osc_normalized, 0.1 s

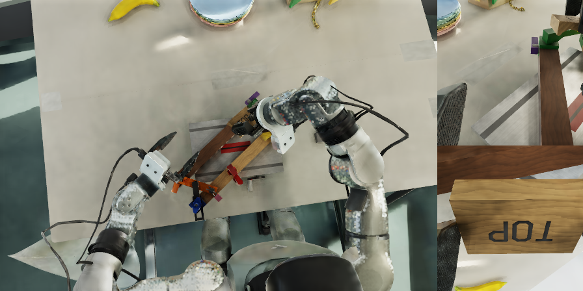R 335 24 166, 10 44 -89, -60 74 30, 64. L 285 166 182, 68 -71 -21, -72 -69 1, 63. Camera 176 101 833, 16 -2 -99, -10 -99 0

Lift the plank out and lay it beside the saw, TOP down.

[-0.001, 0.001, 0.015, 0.068, 0.041, 0.004, 0.43, -0.046, -0.047, 0.006, -0.026, -0.042, -0.039, -0.57]
